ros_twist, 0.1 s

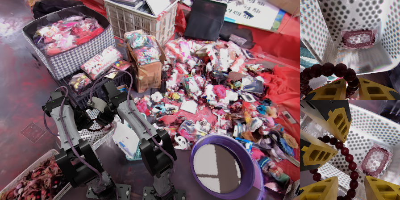R 286 200 193, 1 61 -79, 99 -14 -9, 30. L 270 258 177, 31 -22 -92, 69 72 6, 14. Camera -100 -50 936, 57 3 -82, 9 -100 2

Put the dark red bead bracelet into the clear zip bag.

right_twist: {linear: {x: -0.003, y: 0.002, z: -0.016}, angular: {x: 0.00, y: 0.00, z: 0.00}}
right_gripper: {position: 0.029}
left_twist: {linear: {x: 0.000, y: 0.000, z: 0.000}, angular: {x: 0.00, y: 0.00, z: 0.00}}
left_gripper: {position: 0.006}
